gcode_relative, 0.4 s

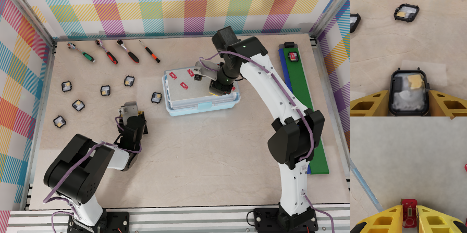R 424 -94 137, 7 22 -97, 95 -33 0, 13. L 383 209 12, 85 11 -51, 12 -99 0, 37. Camera 28 38 902, 36 1 -93, -2 -100 -2

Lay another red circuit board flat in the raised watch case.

T1 G91 G1 X-6.5 Y0.6 Z29.8 A2.1 B-0.6 C-7.3 S0.0
T2 G91 G1 X-18.1 Y-20.4 Z31.8 A0.8 B2.3 C-8.6 S0.0
